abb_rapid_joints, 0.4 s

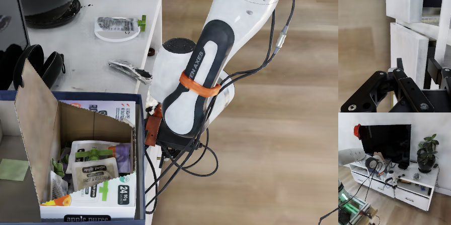R joints -14 94 1 -69 10 175 66, 602 -155 -203, 20 0 -98, 98 1 20, 42. Camera 432 829 747, 10 -77 -63, -99 -13 0
MoveAbsJ [-14.4,94.4,0.6,-69.1,9.8,175.5,65.8], vmax, fine, tool0;
g_MoveTo 41.9;

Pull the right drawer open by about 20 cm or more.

MoveAbsJ [-14.3,95.2,0.5,-68.1,10.3,175.5,65.7], vmax, fine, tool0;
g_MoveTo 42.3;
